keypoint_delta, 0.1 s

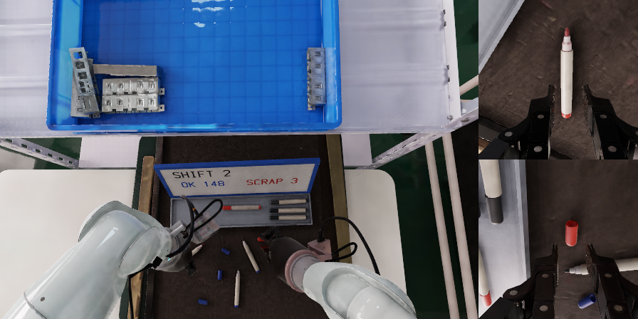R 27 801 -36, -28 95 17, 9 21 -97, 23. L -172 794 -68, -2 99 -11, 62 -7 -78, 23. Camera 871, -4 97 22, 100 5 0

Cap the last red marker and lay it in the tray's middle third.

R495518501500498505501500496 L499507500503499497497500504
